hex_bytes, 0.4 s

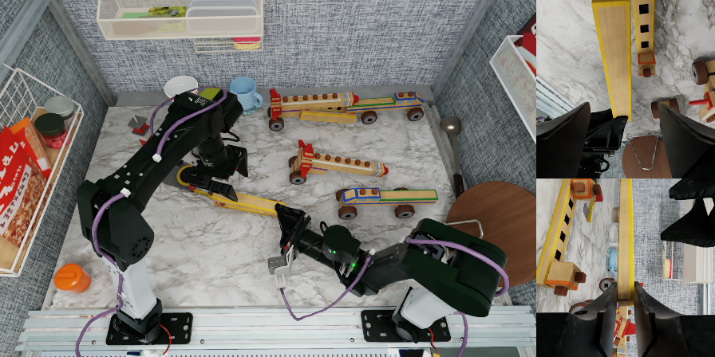R 11 732 365, -84 10 53, -7 -99 8, 16. L -91 680 414, 6 100 -1, 32 -1 95, 69. Camera 859, -2 84 54, 100 2 0

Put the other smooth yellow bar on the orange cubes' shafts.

8008067FE7FF8057FBFFF8047FF8017FC7FA8002CE
